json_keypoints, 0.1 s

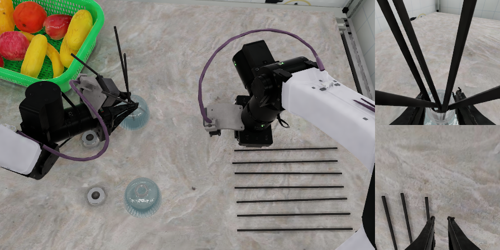R 311 -192 56, 8 4 -100, 100 -1 8, 13. L 378 54 75, 51 -84 -21, -86 -52 1, 29. Camera 4 -5 708, 45 -9 -89, -3 -100 9
{"right": {"points": [301.5, -197.2, 175.1, 294.7, -192.0, 54.3, 327.5, -192.3, 56.9]}, "left": {"points": [317.1, 154.2, 99.7, 356.9, 41.1, 75.0, 398.6, 66.3, 74.6]}}

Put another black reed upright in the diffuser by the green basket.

{"right": {"points": [299.5, -196.8, 161.7, 288.1, -195.9, 41.1, 320.8, -195.6, 42.4]}, "left": {"points": [317.0, 154.2, 99.8, 361.5, 43.8, 75.0, 394.2, 63.8, 74.6]}}
